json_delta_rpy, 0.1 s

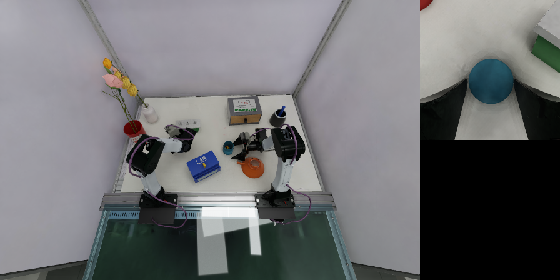R 290 -104 20, -4 99 -13, -100 -3 8, 86. L 347 250 20, 60 56 -57, 67 -74 -3, 79. Camera -170 0 962, 50 3 -87, 0 -100 -3

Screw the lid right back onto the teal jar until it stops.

{"right": {"position": {"x": 0.3, "y": 1.9, "z": -1.1}, "rotation": {"roll": 0.4, "pitch": -0.5, "yaw": 0.0}, "grip": 1.00}, "left": {"position": {"x": 4.4, "y": -4.0, "z": 2.3}, "rotation": {"roll": -0.2, "pitch": -0.7, "yaw": -0.3}, "grip": 0.65}}
